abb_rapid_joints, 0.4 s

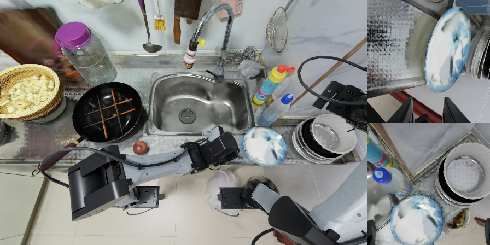R joints -37 73 100 -83 0 0, 217 -394 334, 45 -33 -83, -60 -80 0, 98. L joints -67 93 50 2 2 -88, 166 -172 95, 27 -70 -66, 23 -62 75, 28. Camera 4 8 709, 42 2 -91, 1 -100 -2
T_ROB_R: MoveAbsJ [-37.4,73.3,100.3,-82.9,-0.2,-0.1], vmax, fine, tool0;
T_ROB_R: g_MoveTo 98.0;
T_ROB_L: MoveAbsJ [-67.1,93.4,49.7,2.3,1.7,-88.3], vmax, fine, tool0;
T_ROB_L: g_MoveTo 27.8;

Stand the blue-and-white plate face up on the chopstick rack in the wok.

T_ROB_R: g_MoveTo 98.2;
T_ROB_L: MoveAbsJ [-68.7,99.2,51.2,6.6,0.5,-89.4], vmax, fine, tool0;
T_ROB_L: g_MoveTo 28.4;
